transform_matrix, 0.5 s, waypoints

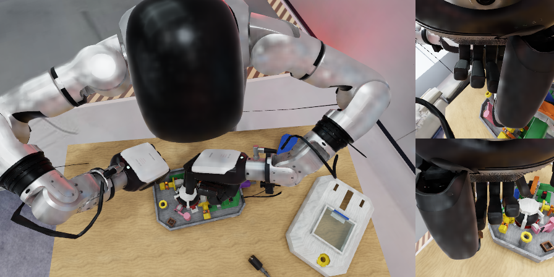R 91 -162 264, -10 -38 -92, -60 76 -25, 11, tips 5 99 210, -9 155 198, -14 78 131, -32 80 122, -51 87 115. L 170 -9 273, 20 -16 -97, 64 77 0, 56, tips -54 -80 191, -71 -188 184, -50 -79 119, -66 -79 108, -83 -84 96. Camera 295 -6 895, -39 5 -92, 13 99 0
right matrix: -0.790 -0.604 -0.099 0.091 -0.530 0.756 -0.383 -0.162 0.307 -0.250 -0.918 0.264; gripper: 0.011; thumb: 0.005 0.099 0.210; index: -0.009 0.155 0.198; middle: -0.014 0.078 0.131; ring: -0.032 0.080 0.122; little: -0.051 0.087 0.115
left matrix: -0.746 0.636 0.197 0.170 0.615 0.772 -0.160 -0.009 -0.254 0.002 -0.967 0.273; gripper: 0.056; thumb: -0.054 -0.080 0.191; index: -0.071 -0.188 0.184; middle: -0.050 -0.079 0.119; ring: -0.066 -0.079 0.108; little: -0.083 -0.084 0.096

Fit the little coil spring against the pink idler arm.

right matrix: -0.927 -0.256 -0.273 0.133 -0.151 0.924 -0.352 -0.164 0.343 -0.285 -0.895 0.268; gripper: 0.000
left matrix: -0.743 0.640 0.195 0.163 0.619 0.768 -0.164 -0.026 -0.255 -0.001 -0.967 0.265; gripper: 0.064; index: -0.071 -0.187 0.184
